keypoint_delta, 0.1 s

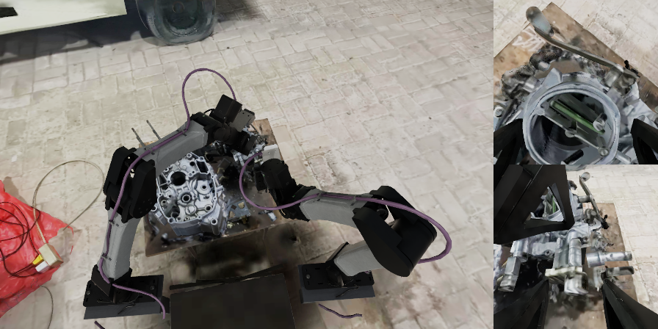R 57 753 457, -24 50 83, 96 0 27, 46. L -14 752 557, 40 82 41, 80 -9 -60, 90. Camera 872, 0 85 52, 100 0 0

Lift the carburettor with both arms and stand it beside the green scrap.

R498503502492502495499501501 L499500501500500504497500500
